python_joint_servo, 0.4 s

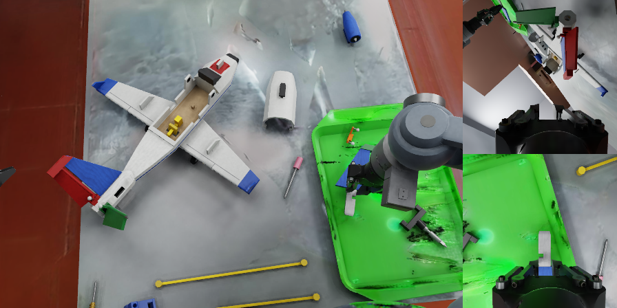R joints -126 -2 77 131 -18 11 -68, 285 -303 60, 9 4 -100, 56 82 9, 19. L joints -32 -12 86 -78 76 -22 -67, 500 287 234, 34 -93 -17, 61 35 -71, 22. Camera 113 41 900, 38 -16 -91, -38 -92 0
right.servo_j([-2.194, -0.041, 1.347, 2.284, -0.311, 0.186, -1.181])
right.gripper.move(0.019)
left.servo_j([-0.564, -0.214, 1.507, -1.353, 1.333, -0.390, -1.174])
left.gripper.move(0.022)

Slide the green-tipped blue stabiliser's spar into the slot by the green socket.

right.servo_j([-2.185, 0.005, 1.361, 2.344, -0.476, 0.424, -1.008])
right.gripper.move(0.000)
